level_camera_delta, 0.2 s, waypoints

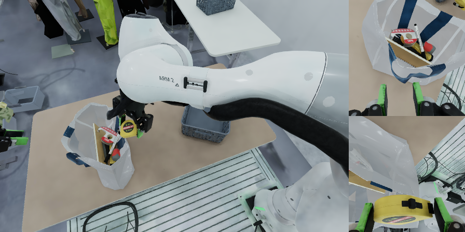R -153 500 245, -22 93 -30, 83 2 -55, 70. L -455 435 187, 47 81 36, 77 -17 -62, 33. Camera 774, -1 86 51, 100 1 0

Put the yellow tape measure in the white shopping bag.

R476494489501499500460 L500500500500500500501
